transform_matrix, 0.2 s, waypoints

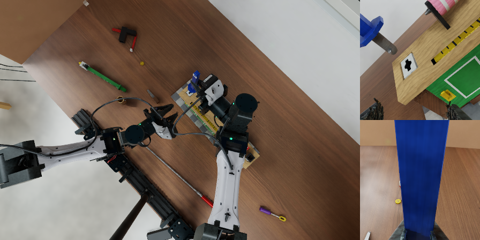R 399 160 253, 5 97 -23, 100 -5 2, 14. L 292 159 145, 96 -11 -27, -27 -72 -65, 44. Camera 236 56 911, 7 8 -99, 72 -69 -1
right matrix: -0.012 0.999 0.051 0.399 0.230 -0.047 0.972 0.160 0.973 0.023 -0.230 0.253; gripper: 0.014
left matrix: 0.121 -0.266 0.956 0.292 -0.690 -0.715 -0.112 0.159 0.714 -0.647 -0.270 0.145; gripper: 0.044

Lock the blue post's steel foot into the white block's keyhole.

right matrix: 0.018 0.999 0.050 0.402 0.252 -0.053 0.966 0.161 0.968 -0.005 -0.253 0.232; gripper: 0.000
left matrix: 0.120 -0.265 0.957 0.292 -0.685 -0.720 -0.113 0.159 0.718 -0.642 -0.268 0.145; gripper: 0.046
